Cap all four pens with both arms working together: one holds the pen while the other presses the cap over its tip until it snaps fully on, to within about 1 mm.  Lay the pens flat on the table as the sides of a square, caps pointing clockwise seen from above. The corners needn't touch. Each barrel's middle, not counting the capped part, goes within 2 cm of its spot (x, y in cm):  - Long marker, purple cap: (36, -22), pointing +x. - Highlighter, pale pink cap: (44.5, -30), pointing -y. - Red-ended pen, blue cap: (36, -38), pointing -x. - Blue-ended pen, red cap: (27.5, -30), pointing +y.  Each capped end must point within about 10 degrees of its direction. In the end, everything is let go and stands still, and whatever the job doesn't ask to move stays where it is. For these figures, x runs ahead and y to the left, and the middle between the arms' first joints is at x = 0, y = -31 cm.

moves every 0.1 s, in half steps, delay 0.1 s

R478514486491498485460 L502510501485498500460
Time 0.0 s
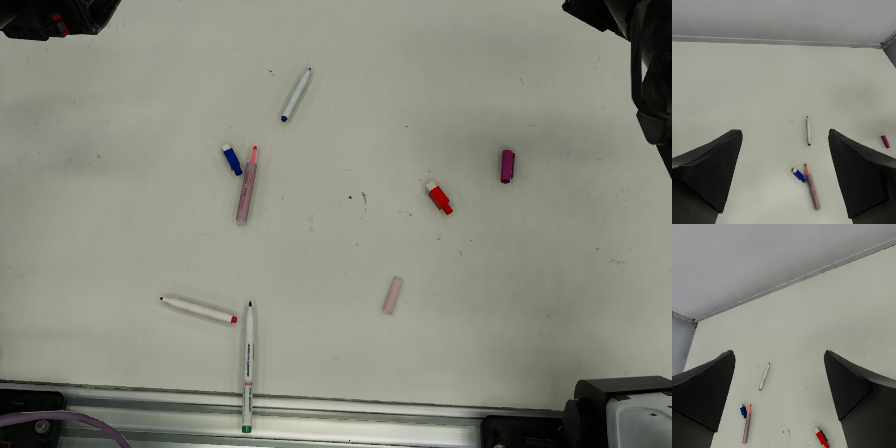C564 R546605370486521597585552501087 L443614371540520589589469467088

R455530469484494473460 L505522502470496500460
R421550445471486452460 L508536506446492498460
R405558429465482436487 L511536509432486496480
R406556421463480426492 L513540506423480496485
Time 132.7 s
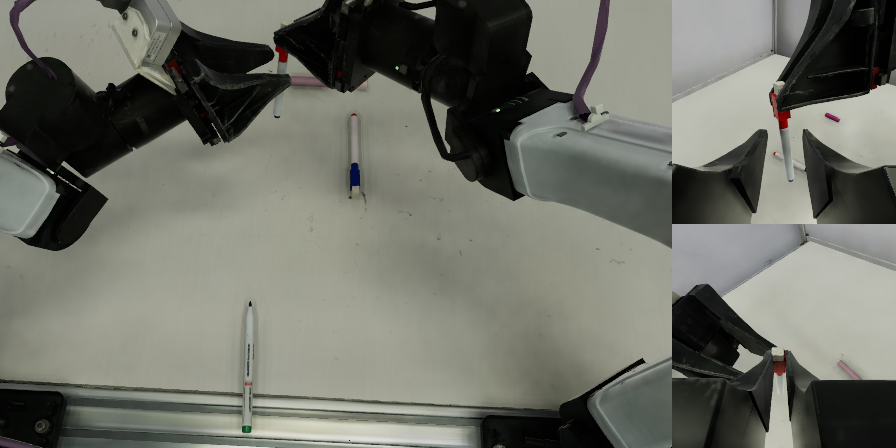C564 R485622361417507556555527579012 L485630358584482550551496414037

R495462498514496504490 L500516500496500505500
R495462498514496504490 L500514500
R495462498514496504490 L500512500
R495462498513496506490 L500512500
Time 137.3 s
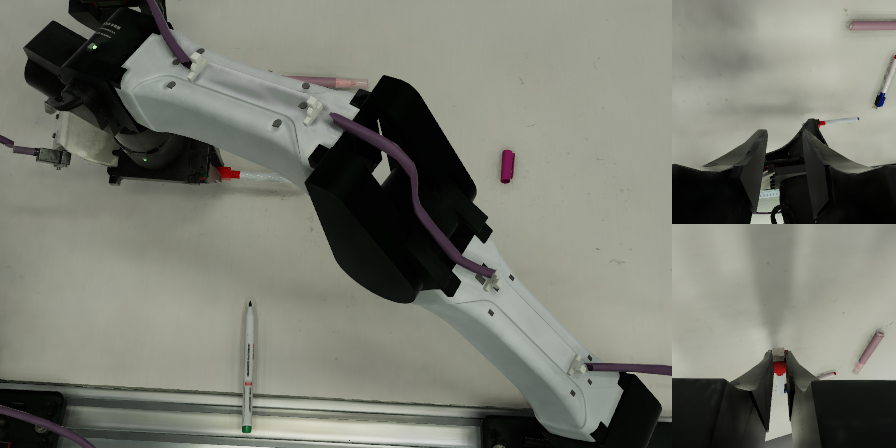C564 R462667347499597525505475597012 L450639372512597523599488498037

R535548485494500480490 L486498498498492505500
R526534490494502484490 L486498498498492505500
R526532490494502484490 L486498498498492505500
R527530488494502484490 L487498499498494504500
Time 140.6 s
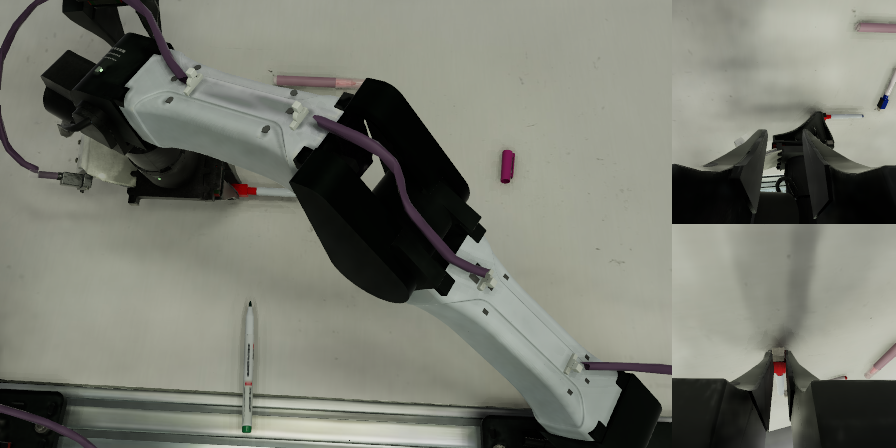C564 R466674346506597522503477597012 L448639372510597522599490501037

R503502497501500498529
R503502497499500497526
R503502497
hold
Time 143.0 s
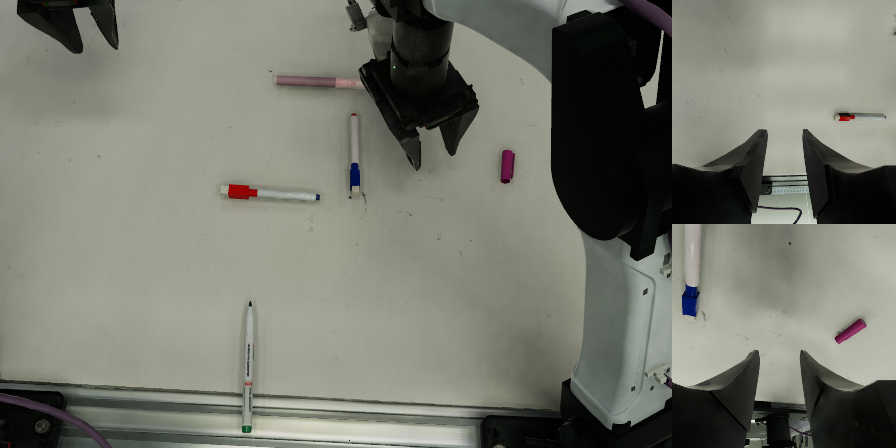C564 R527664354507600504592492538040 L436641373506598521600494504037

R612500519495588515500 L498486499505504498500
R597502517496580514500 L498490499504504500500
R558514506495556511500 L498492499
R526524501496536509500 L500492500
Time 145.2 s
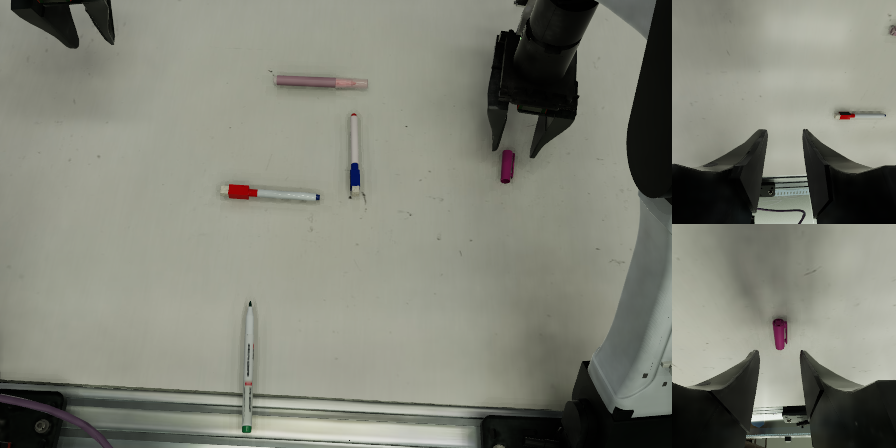C564 R550668359500600500598500482040 L435639373506597523600493502037

R499504493
R499502493
R499504493
R499502493
R499502493
R499502493
R499502493
R499502493 L513510475498500499500
R499502493 L526518450496500500500
R500502496 L547530414490500502500
L569528395493498501500
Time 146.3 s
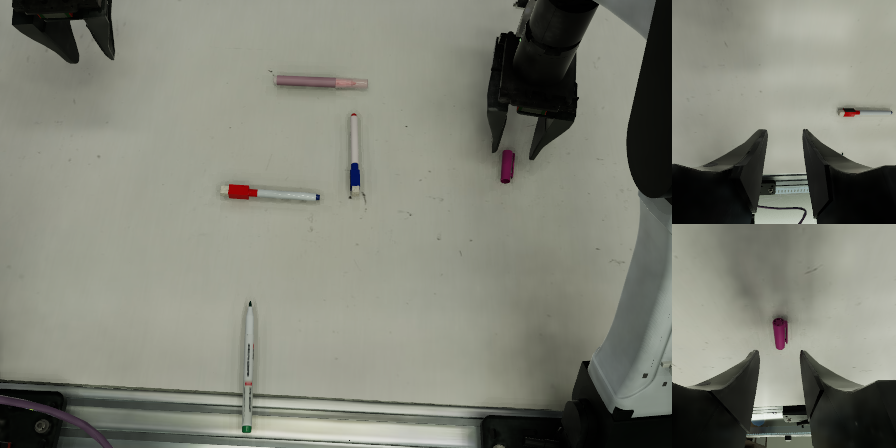C564 R550668359500600499598500482040 L436642368505598520600494501037

L580532384493496501500
L577536381493494501500
L575538387492490503500
L572542388490488502500
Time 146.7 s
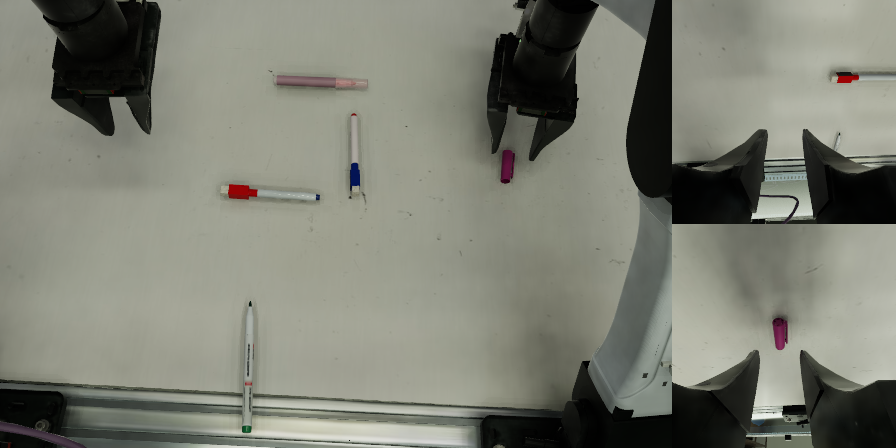C564 R550668358500600499598500482040 L447647348504599514600496497037

L573544386490488502500
L572546383490486502500
L573544381489486504500
L574544382489486504500
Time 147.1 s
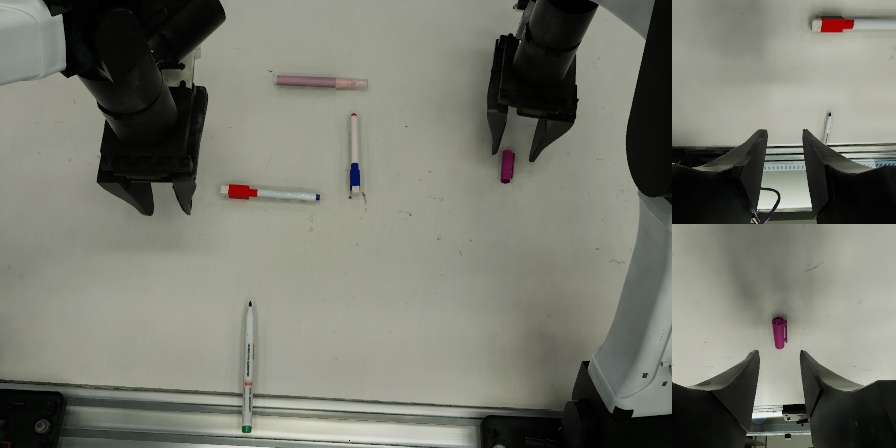C564 R550668358500600498598500482040 L458654328502600509600498496037

L574546384489486504500
L571552380487484505500
L562554390487484505500
L555558400484484506500
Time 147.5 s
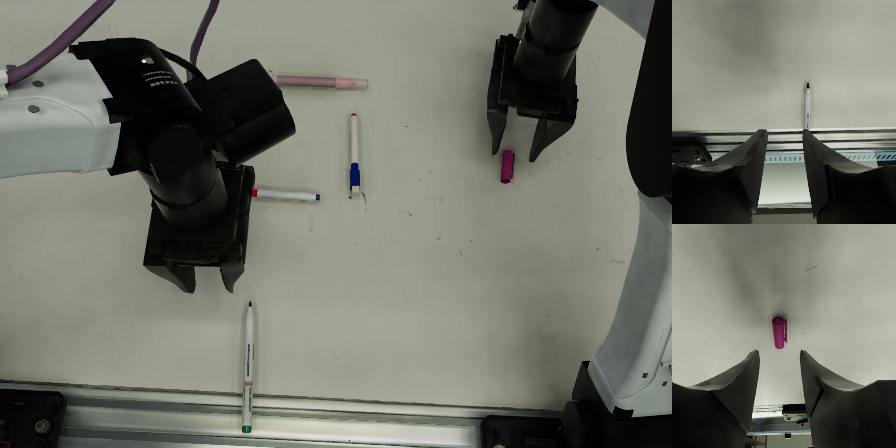C564 R550668358500600498598500482040 L470660310501600506600499496037

L537558431486484507500
L524556456489486506500
L510542478491488505500
L502530486493490506500
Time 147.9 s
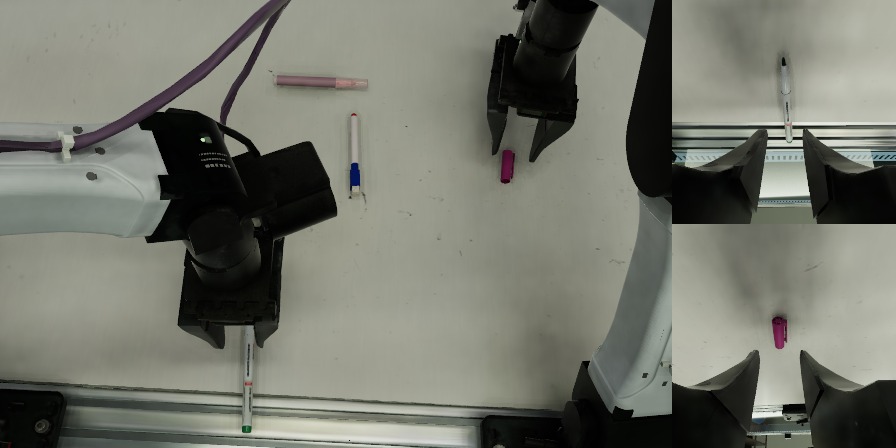C564 R550668358500600498598500482040 L476666300501600503600499499037

L500518489493494506500
L497516488493496506500
L494516489492496508500
L492516488492496508500
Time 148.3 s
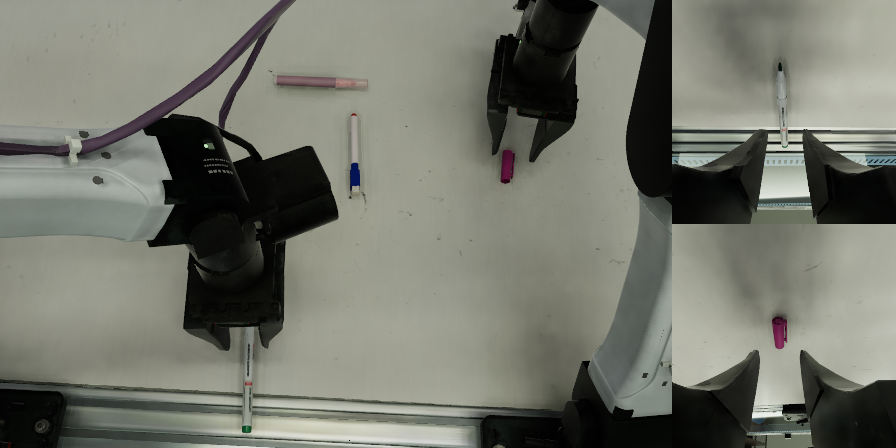C564 R550668358500600498598500482040 L477667300502600503600498501037

L492516488491496509500
L493516486491496509500
L493514486491498509500
L491514485491498509500
L492514488491498509500
L492514488491498509500
L490514487491498509500
L490514487491498509500
L493514486492498508500
L493514486492498508500
L491514485491498509500
L490514487491498509500
L490514487491498509500
L490514487491498509500
L491514485491498509500
L491514485491498509500
L492512488492498508500
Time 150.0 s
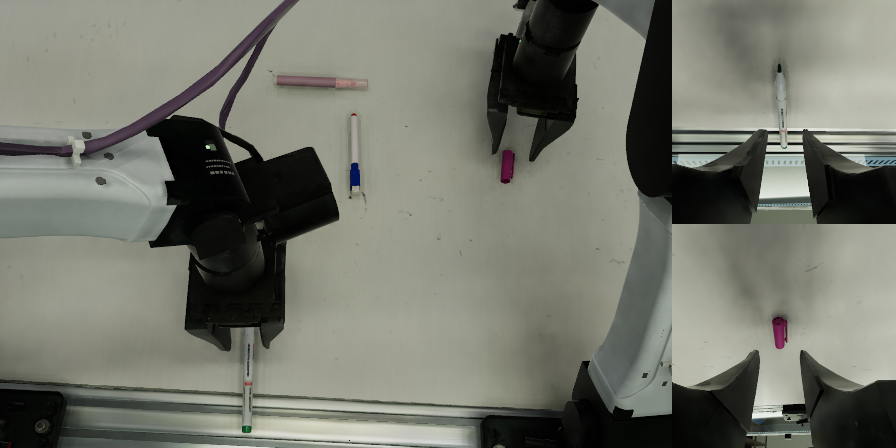C564 R550668358500600498598500482040 L477668300501600503600499501037

L491508490495498506500
L491508490495498506500
L494508489495498506500
R500510500 L492516488495498506500
R500518500500496500500 L492526488495500506500
R500528500 L492536488495500506500
R500534500 L494542489495500506500
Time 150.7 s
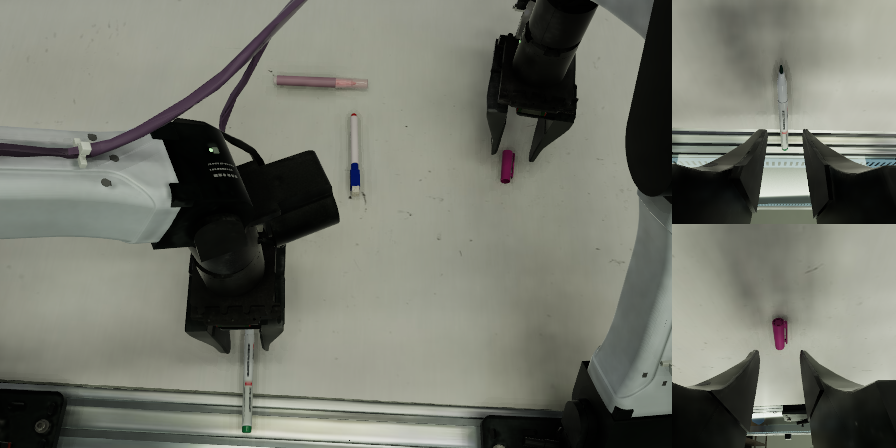C564 R550669358500600498598500482040 L476669300501600502600499502037

R501534498 L496536489496500505500
R501534494 L498530490
R501532492 L500526491
R500528489 L500526491
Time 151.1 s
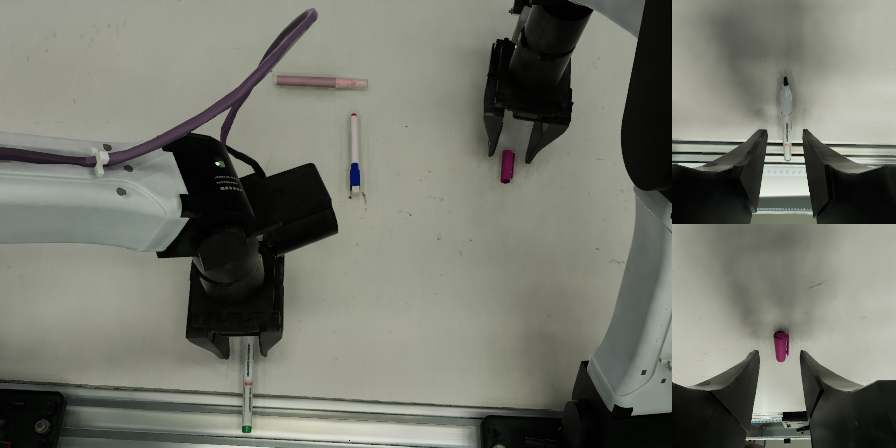C564 R550672359500600499599500483040 L476673299500600502600500502037

R500528489 L498528490496500505500
R500530489 L496530489496500505500
R500530489 L496528489496500505500
R502524490 L496522489496500505500
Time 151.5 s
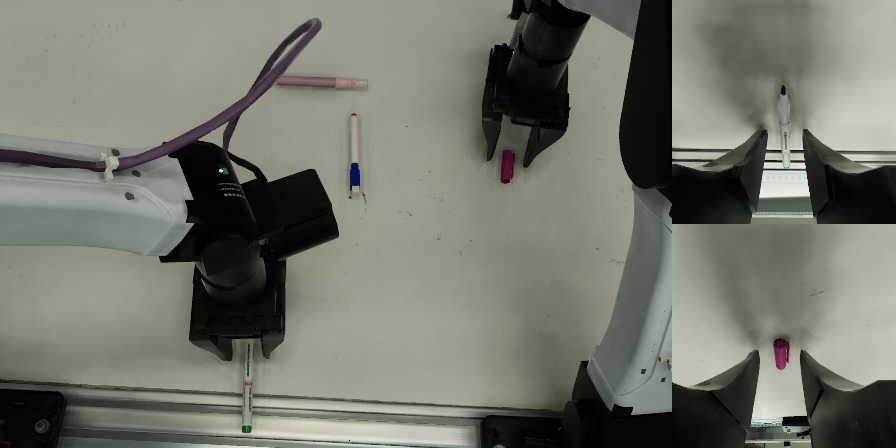C564 R550674359500600499599500483040 L476676300500600502600500502037

R502518490 L498516490496500505500
R502514490 L498512490496500505500
R500512489 L498512490496500505500
R500512489 L498512490496500505500
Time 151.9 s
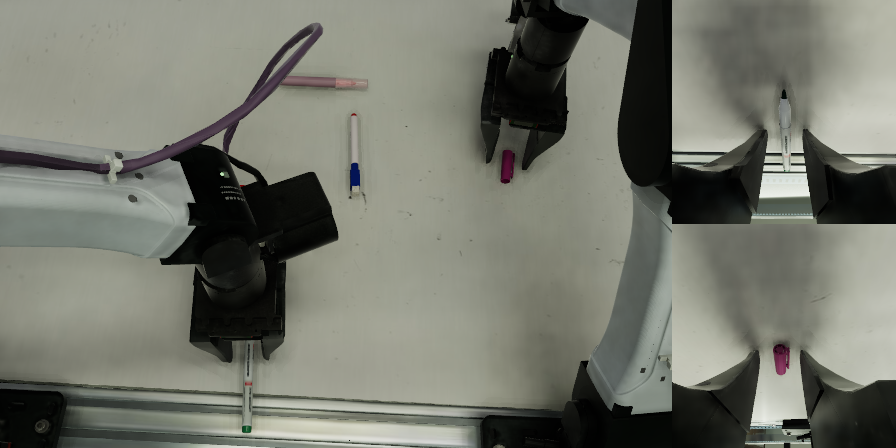C564 R550675360500600499599500483040 L476677300500600502600500502037

R501512487 L496512489496500505500
R501512487 L498512490496500505500
R501512487 L498512490496500505500
R501512487 L498512490496500505500
R501512487 L496512489496500505500
R500510489 L498512490496500505500
R500506496 L496512489496500505500
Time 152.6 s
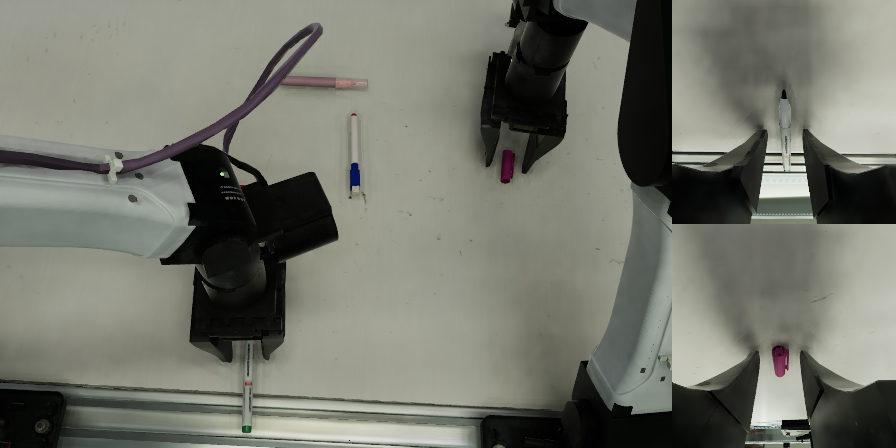C564 R550676359500600499599500483040 L476677300500600502600500502037

R502504496 L496512489496500505500
R502504496 L498512490496500505500
R502504496500500500460 L498512490496500505462
R500504496500500500460 L498512490496500505462
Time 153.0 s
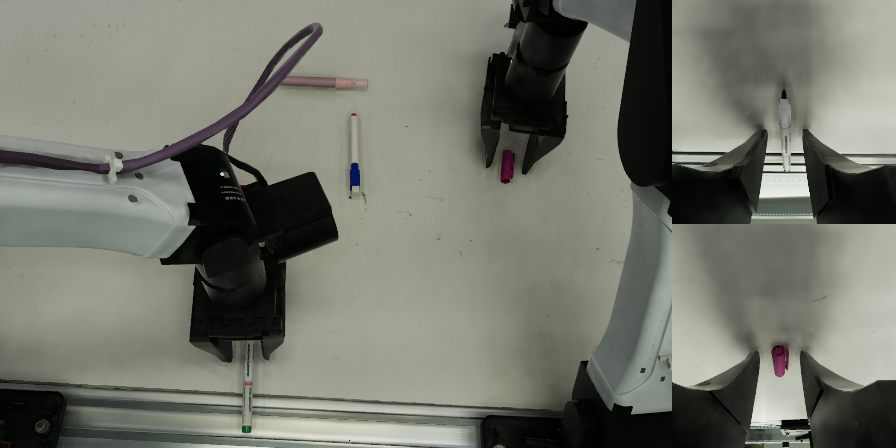C564 R550676359500600499599500484033 L476677299500600502600500502031

R499504497500500500474 L497512492496500505475
R499504497499502502490 L493512490495500506492
R499504497499502502490 L493512490495500506492
R498504499499500502490 L493512490495500506492
R499504497 L493512490495500506492
R499504497 L493512490495500506492
R499504497 L494512493497500507492
R499504497 L494512493497500507492
R499504497 L492512492497500507492
R499504497 L493512490495500506492
R498504499 L495512491495500506492
R498504499 L495512491495500506492
R499484497 L495492491495500506492
R499464497 L494472493497500507492
R499442497 L494450493497500507492
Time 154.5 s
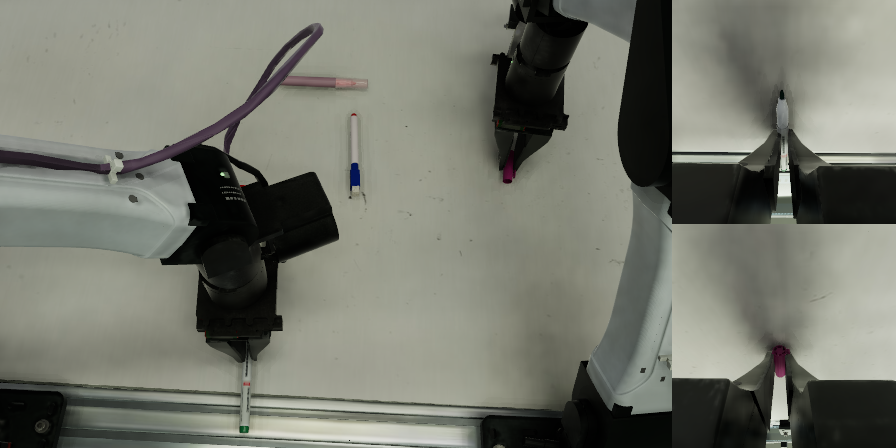C564 R550676358500600498599499485011 L476677299501600502600499502009

R498422499 L498430495
R498396505505500502490 L499412497498500499492
R495376511510498502490 L498400499500502496492
R465364504526482520490 L498402530513516480492
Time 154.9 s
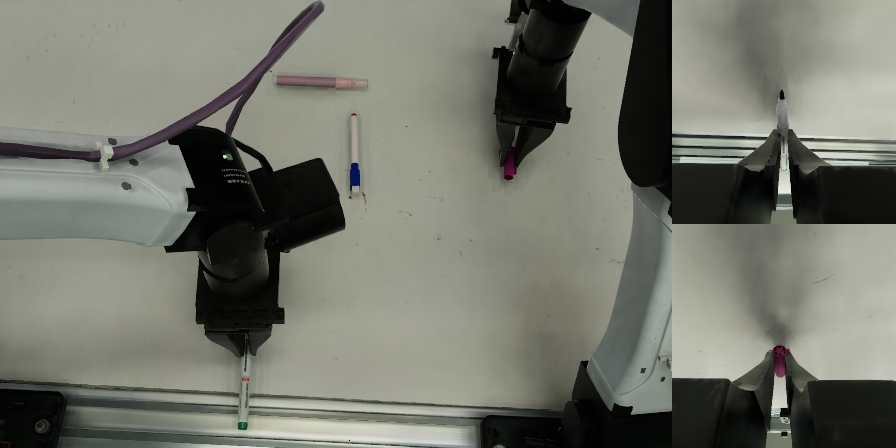C564 R549671358499600495599501485011 L477670299499600501600501501009

R438358501540466538490 L498410563527530464492
R413364494552452550490 L496426588541544453492
R399374495561444555490 L498440608550550446492
R394390501567442556490 L503452615559552447492
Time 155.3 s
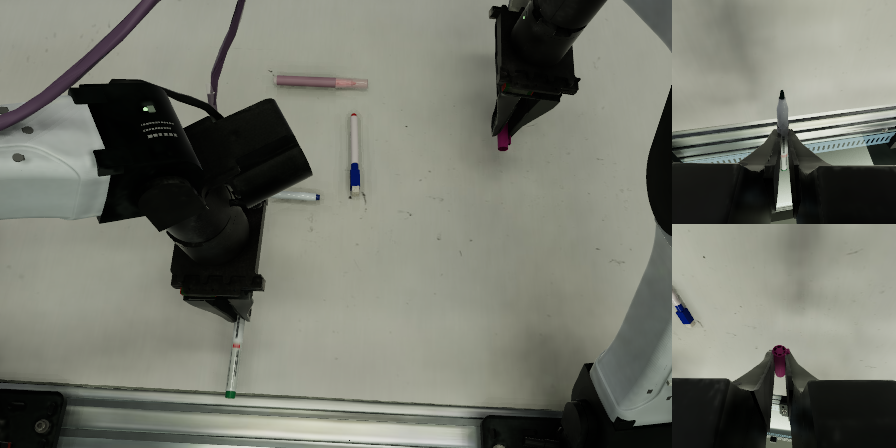C564 R542654357482598510598518499011 L476657306517598510598484490009

R391396508571442556490 L515456618565554448492
R391394515579446553490 L525452621572554447492
R386386519588448552490 L531444621577554445492
R385380521595454551490 L535436623583552445492
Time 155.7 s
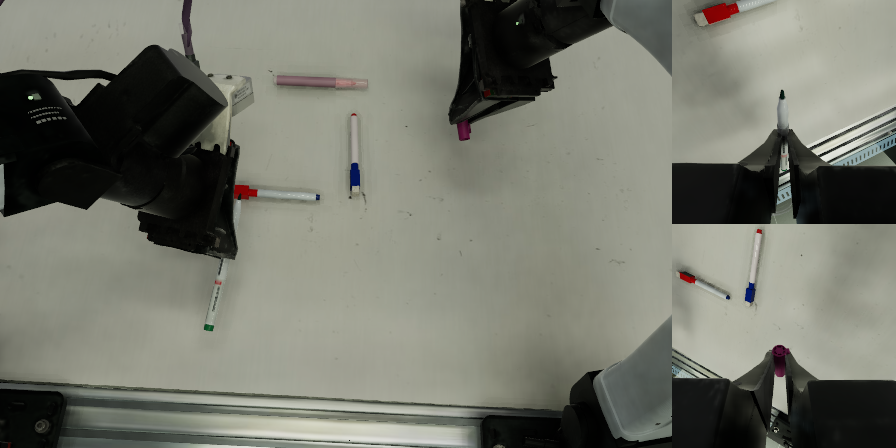C564 R527644354454585528588537531011 L473654321541587529589470465009

R386372526601456549490 L541426625589550443492
R387368528606462547490 L542420626594546446492
R387362533610468547490 L544412627599542445492
R387358533613476546490 L544404627603538445492
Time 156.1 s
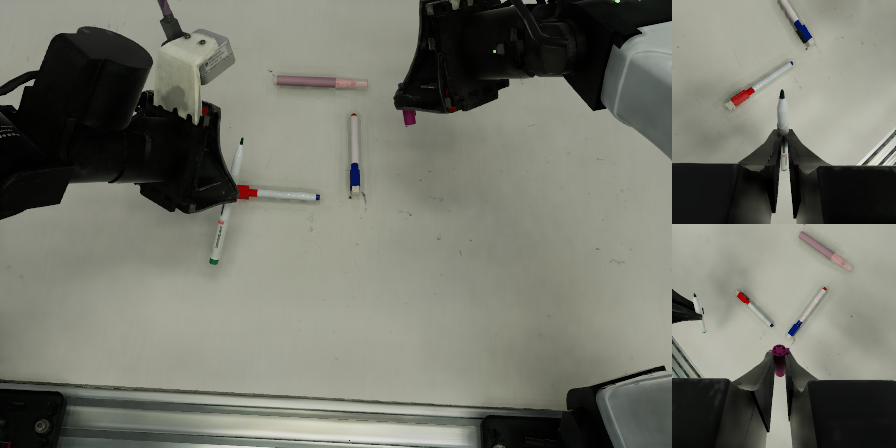C564 R512634353432559544570535562011 L474652337563564544574469440009

R387348533615482547490 L545400630608534445492
R394346536609490546490 L547408620601526451492
R404348538603498544490 L548408609596522455492
R429372547578506537490 L551412582577516464492
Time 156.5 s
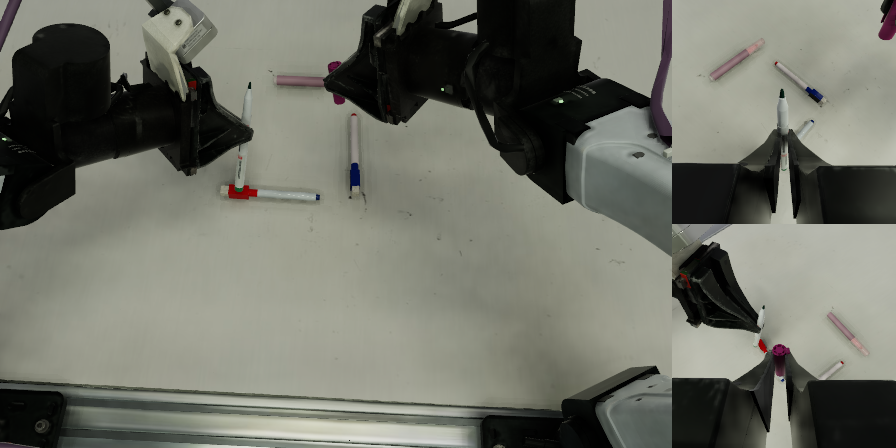C564 R494625353417525550555515582011 L477650354578533554561480423009

R449406552555510529490 L548420559561512472492
R478430545535512520490 L535420535544508480492
R494438532524512515490 L526422525536508483492
R501436522520510513490 L520430520528506486492
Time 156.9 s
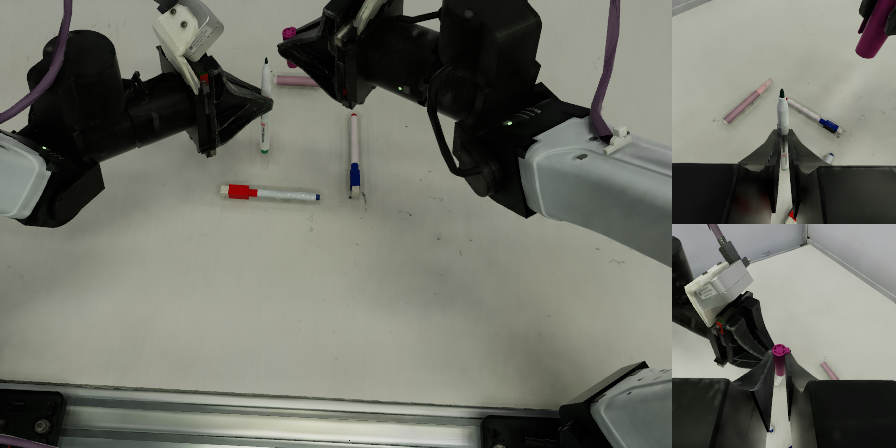C564 R486620357415508553553502585011 L481648362582516556557490419009

R501438518518508513490 L517440516523506488492
R500442515517508512490 L516448514519506491492
R501446513515508511490 L516452514519504491492
R501448513513508510490 L516452514519504491492
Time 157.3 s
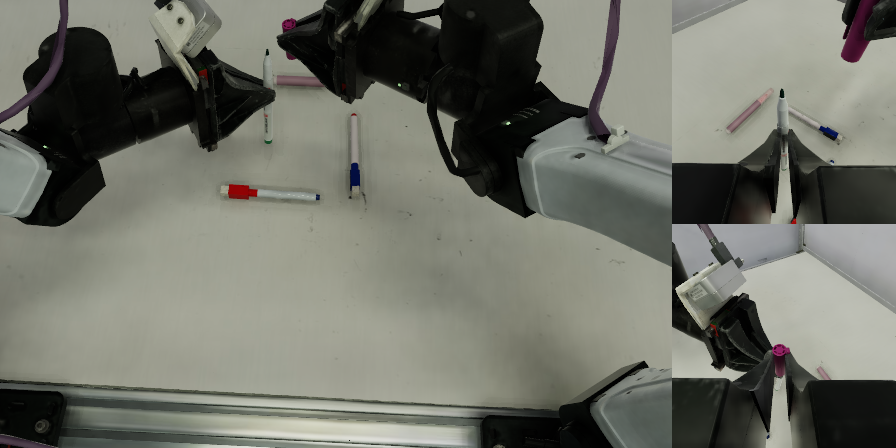C564 R486618358416505554554501584011 L482646362582513555557492418009

R501450513513506510490 L514454513517504490492
R501450513513506510490 L513456515517504492492
R501450512513506510490 L511458514517504492492
R501450512513506510490 L514458513516504494492
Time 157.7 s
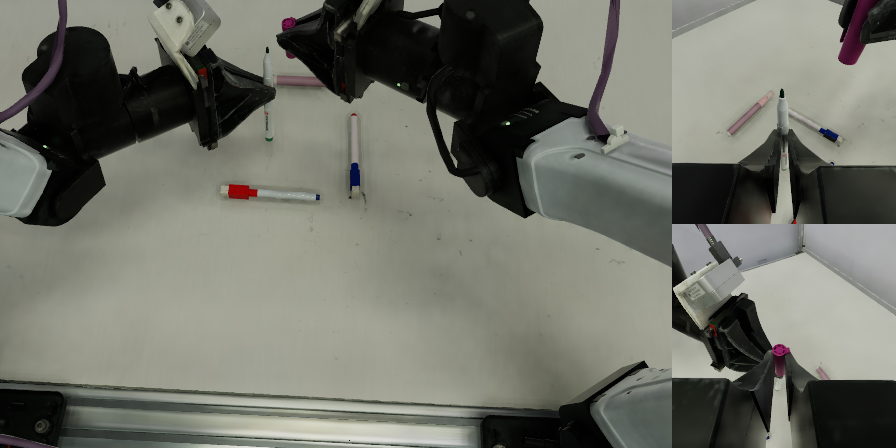C564 R486618358416505554554501584011 L482645362582512555556492418009

R501450512513506510490 L514458513517504492492
R501450512513506510490 L514458513516504494492
R501450512513506510490 L512458512516504494492
R501454512511506509490 L511460514516504494492
R500460509509504509490 L512460512514504493492
R499466506506502505490 L512458512515504491492
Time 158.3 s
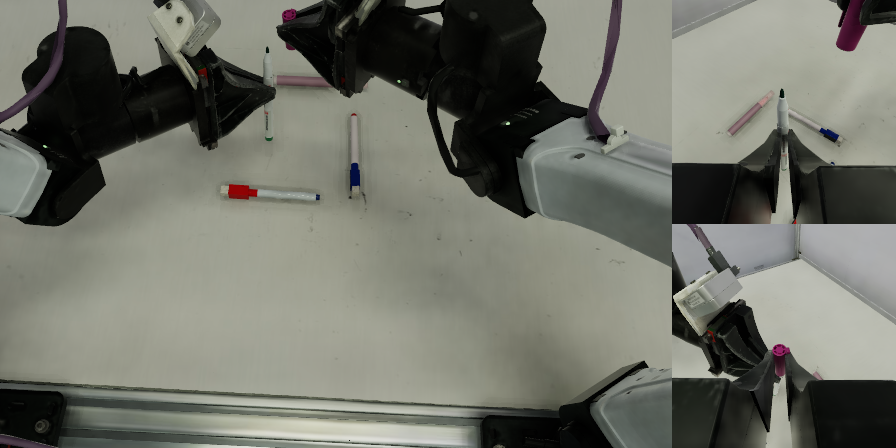C564 R486616359417502555555499583011 L482645362582512555556493418009

R498470504505502504490 L514460513515504491492
R498472504505502504490 L514460513514504493492
R499476502 L514460513514504493492
R499476502 L514460513514504493492
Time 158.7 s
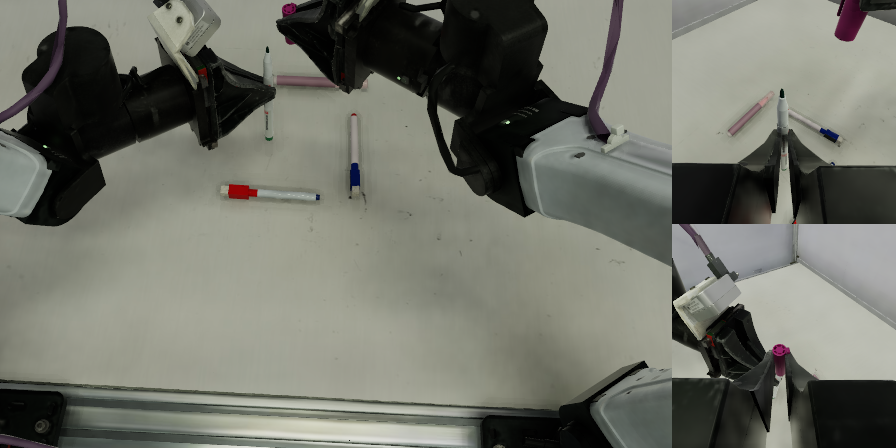C564 R486615359417500556556499583011 L482645362582512555556493418009

R499476502 L512460512514504493492
R499476502 L512460512514504493492
R499476502 L511464509514504493492
R499476502 L510470507511504494492
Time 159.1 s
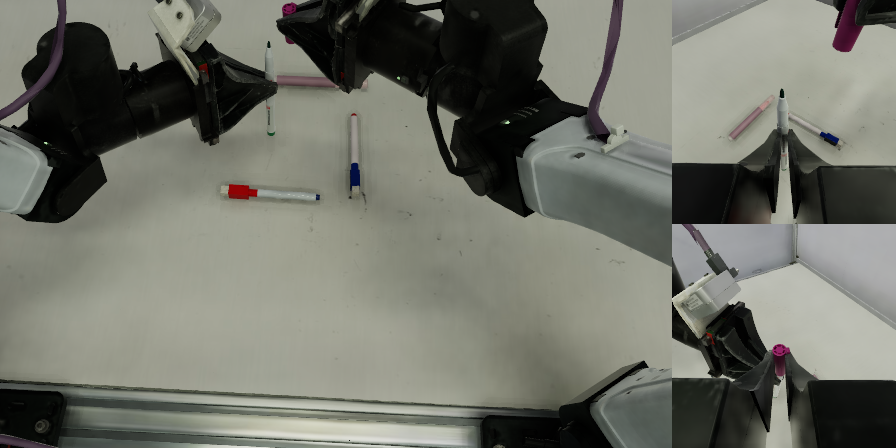C564 R486615359417500556556499583011 L483644363583510555556493417009

R499476502 L508472506511504494492
R499476502 L508472506511502494492
R499478502 L508472506511502494492
R500482500 L508474506511502496492
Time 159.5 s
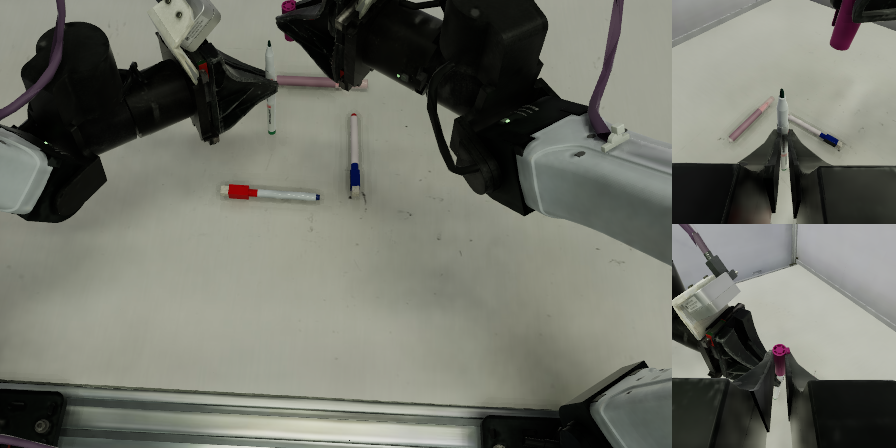C564 R486614360417500556556499583011 L483643363583510555556494417009

R501490498 L507476510511502496492
R501494498 L513472501511504496492
R499496497 L520470494511506494492
R499496497 L519470496511506494492
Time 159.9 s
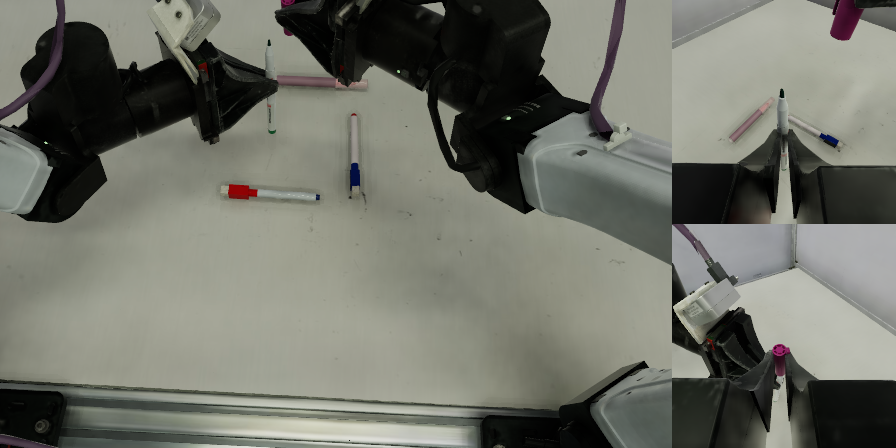C564 R486613360417499556556498583011 L483643363583509555556494417009

R499496497 L524468491511508494492
R501494498 L520466494511508494492
R501496498 L521464492511508494492
R501496498 L522462490511508494492
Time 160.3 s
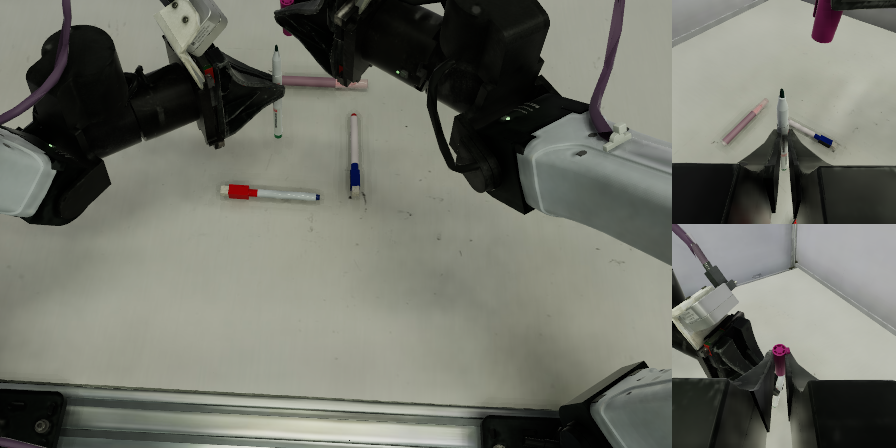C564 R486613360417499556556498583011 L485643361584509553554494416009

L525462489512508492492
L525460489512508492492
L520458494512506492492
L514460498512504492492
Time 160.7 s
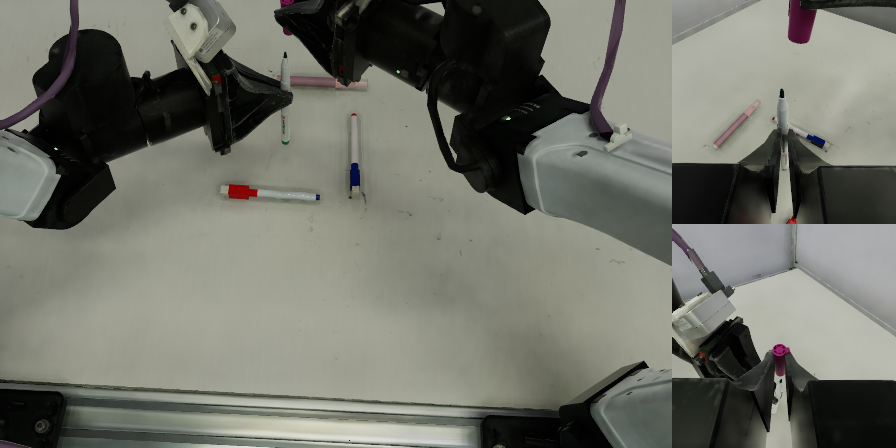C564 R486613359418498557557498582011 L487643359586509551551494414009

L510460502512504492492
L509460504512502492492
L509460504512502492492
L509460504512502492492
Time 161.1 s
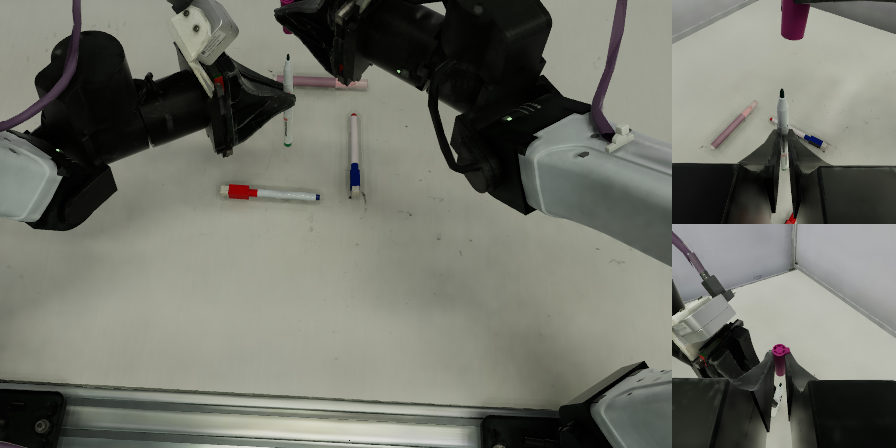C564 R486612359417498556557498582011 L488643358586509550551494414009

L509460504512502492492
L509460504512502492492
L507462503512502492492
L505468502511502494492
L502478501508502497492
L502486501
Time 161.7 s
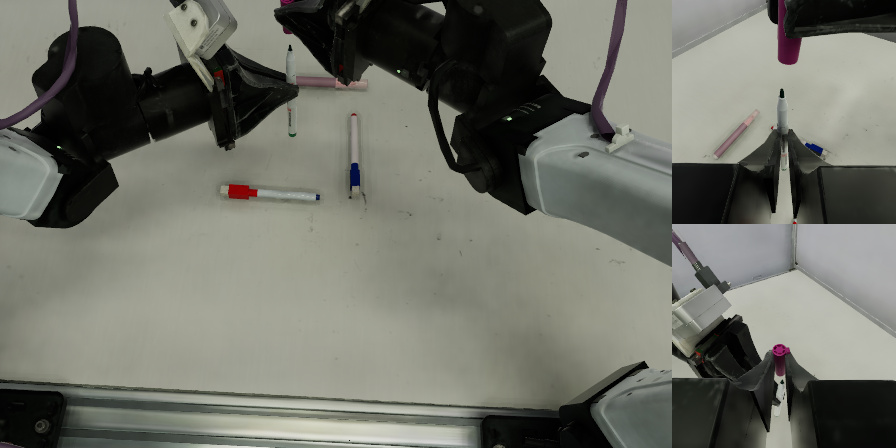C564 R486612359417498556557498582011 L489639359586505550550496414009

L500488500
L501490498
L501492498
L500494500
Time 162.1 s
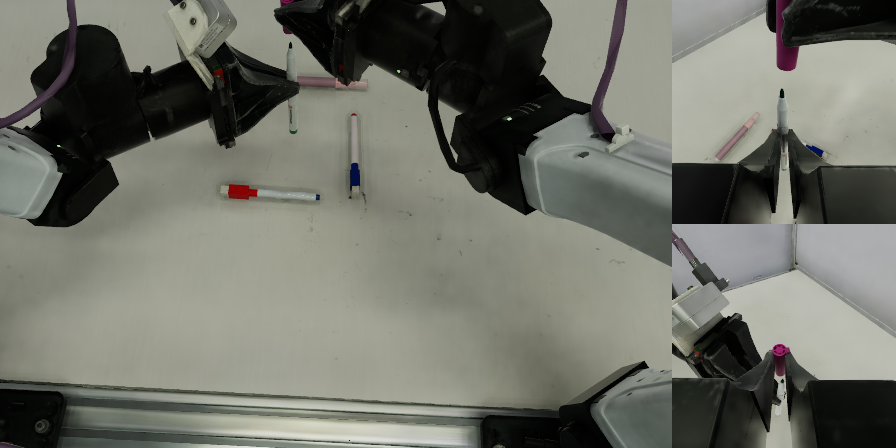C564 R486612359417498556556498582011 L489639359587504550550497413009

L500494500
L500494500
L500494500
L501494498
L500494500
L500494500
L500494500
L500496500
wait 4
R498502499
R497502497500498500490
R497502497
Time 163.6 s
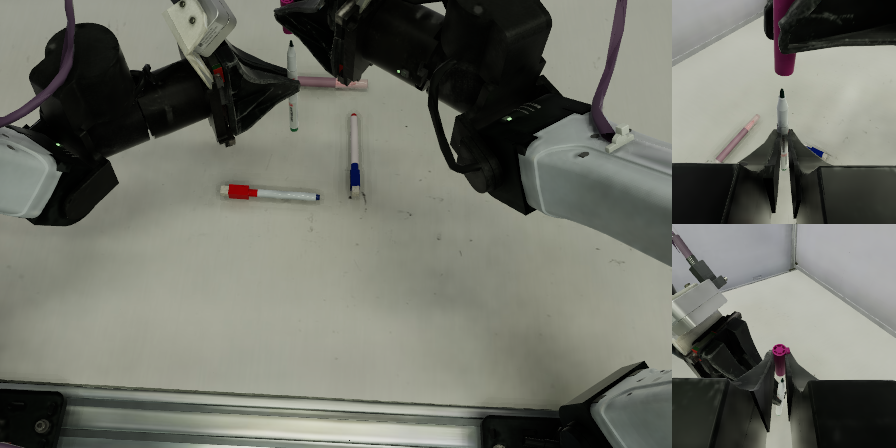C564 R486612359417498556556498583011 L489638359587504549549498413009

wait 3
L499492497501500498492
L499482497503500497492
L497474497504500495492
L497470497504500495492
L497472497504500495492
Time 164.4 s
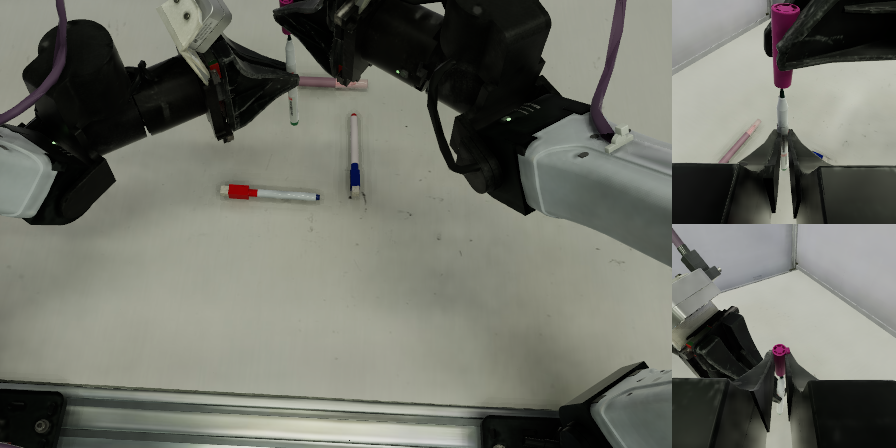C564 R486612359417498556556498583011 L489635359587501549549499413009

L497476497504500495492
L499484497
L499492497
R501502503
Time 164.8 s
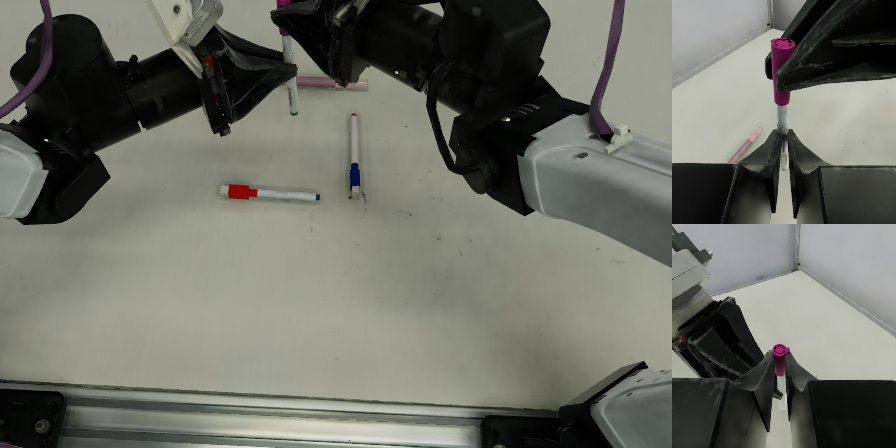C564 R485612359417498555555498583011 L489631358587498549549500413009

R501502503
hold
R501502503
R501502503
R501502503
R503502503
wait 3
R498510504497500497490 L497502501
R498518505 L497502503
R495526506494500495490 L497502503
R494534508492500494490 L497502501500498500492
R492540508490500493490 L497502501
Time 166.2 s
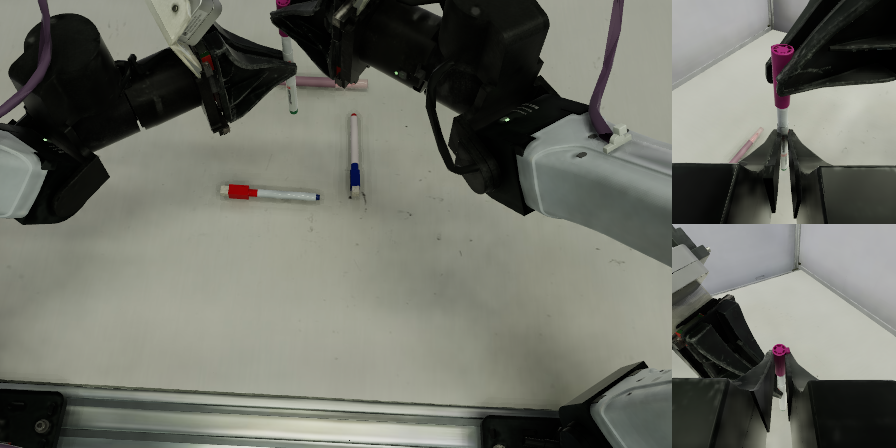C564 R485613359417498555555499583011 L488630359587498549549501413009

R493540510490500493490 L497502501
R494540508490500493490 L497492501501500498492
R494546508488500492490 L496480498506500496492
R494554508484500491490 L497462497512502492492
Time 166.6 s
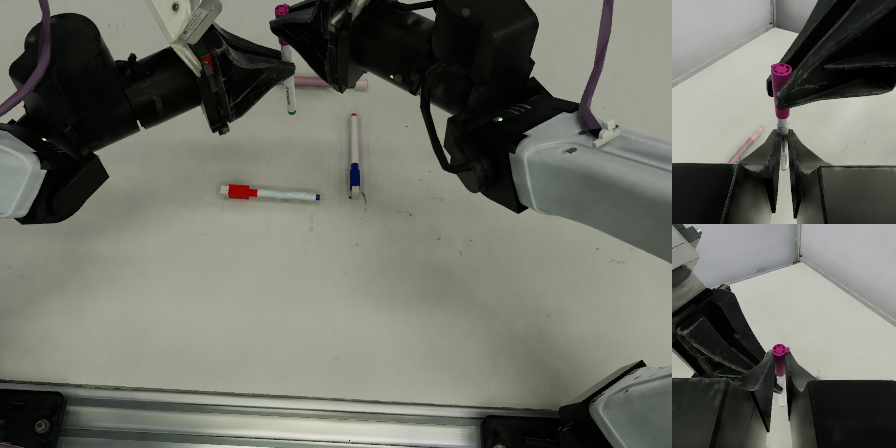C564 R484616359416502555555500584011 L488631359586498550550499414009

R497556507484502491490 L498456495515502491492
R499554506484502491490 L498456495517502492492
R499562506481502489490 L499448493517502490492
R502566505479502488490 L499444493520502489492
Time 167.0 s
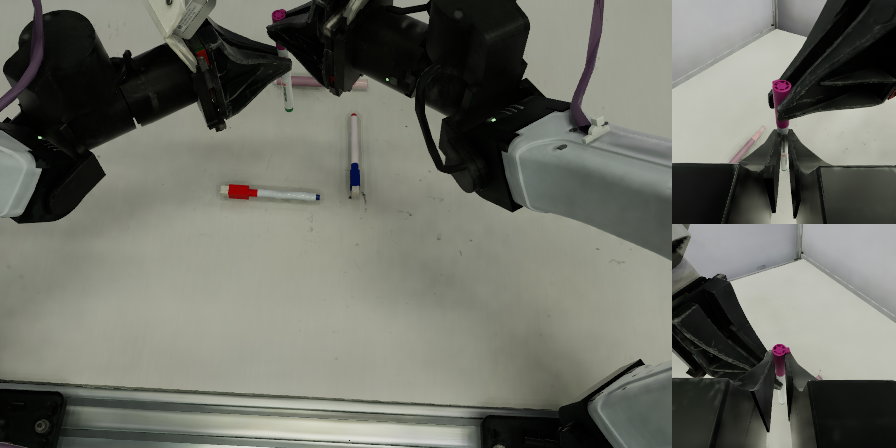C564 R484618360416502554554500584011 L487630359586498551551499414009

R500574504475502487490 L499438493521502487492
R500580504474502484490 L500432491524502486492
R501586503472502483490 L500428491524502485492
R503592503471502483490 L500422489527504484492
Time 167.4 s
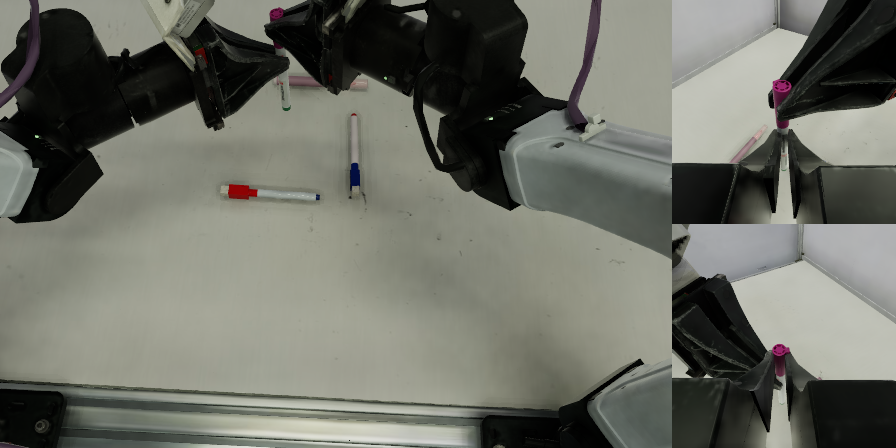C564 R483618360416501554554500584011 L487630360585499552552499415009

R505596502471504483490 L501420487528506482492
R506594501471504481490 L502420486528506482492
R506594501471504481490 L504418486528506482492
R509592500471504481490 L504416486530506483492
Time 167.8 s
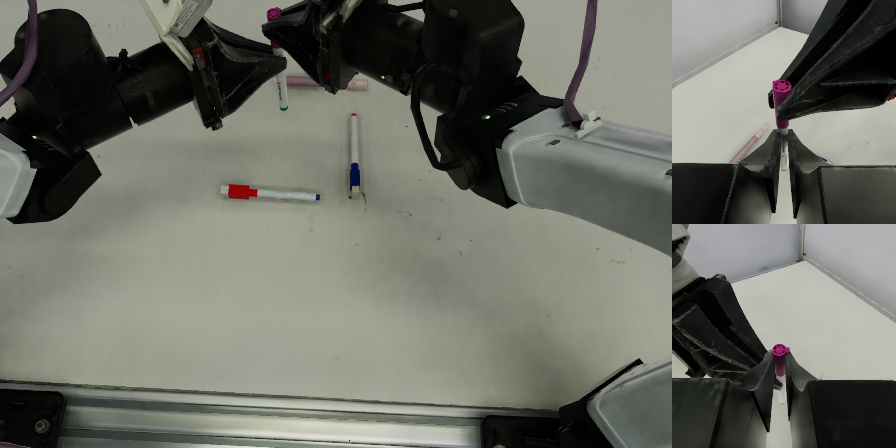C564 R482618360415501553553500585011 L486630360585499553553499415009

R508592501471504481490 L506416487530506483492
R507592499471504481490 L506416487530506483492
R507594499471504481490 L506418487528506482492
R507594499471504481490 L506418487528506482492
R508594501471504481490 L506418487528506482492
R509570500478504486490 L508440488522506486492
R510546498483504488490 L510464491515508491492
R511526496490504493490 L511488494509506495492
R511504494497504497490 L512510497503506499492
R511506496495504496528 L512510497503506499492
R511508496495504496528 L512512497502506501492
R508514497494504495525 L512516499
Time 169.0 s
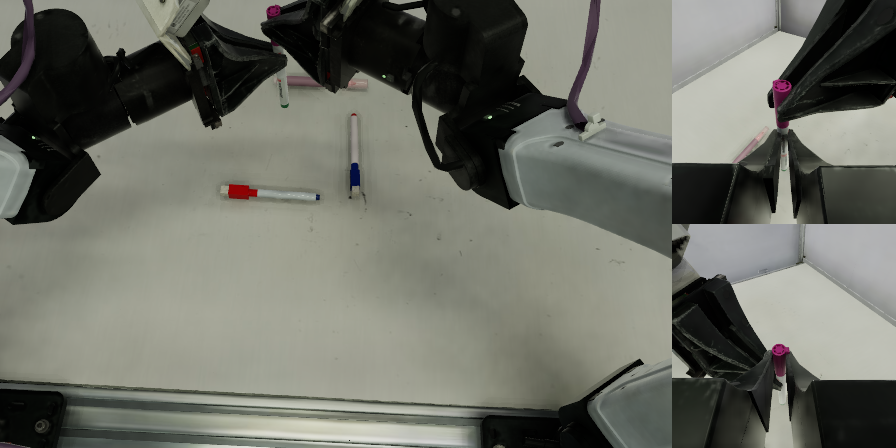C564 R483617360416501554554500584024 L486628359586496552552500414009

R506512496495502498500 L507526503496502505492
R506510496 L504530506495500506492
R506508496 L504532506495500506492
R504508495 L503532508493498506492
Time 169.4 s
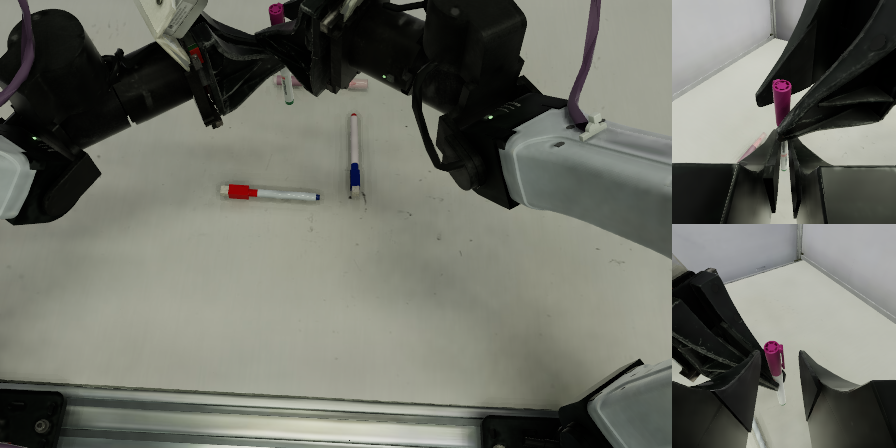C564 R483617360416502554554500584037 L487626358587494550550501413009

R504508495 L503532508493498506492
R504508495 L503532508493498506492
R504508495 L503532508493498506492
R504508495 L503532508493498506492
R504508495 L503532508493498506492
R504508495 L503532508493498506492
R503508497 L502532510493498506492
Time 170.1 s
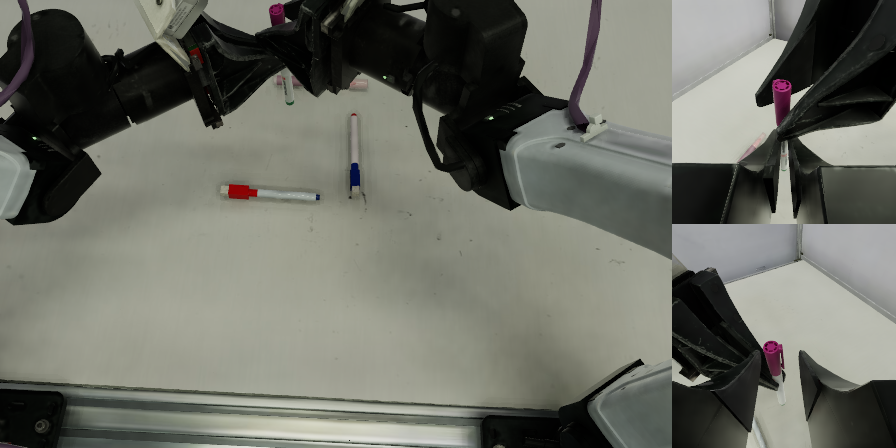C564 R483617360416502555555500584037 L487626358587494549549501413009

R503506497 L502532510493498506492
L501526507496498505492
L501516507
R500496500 L499514506
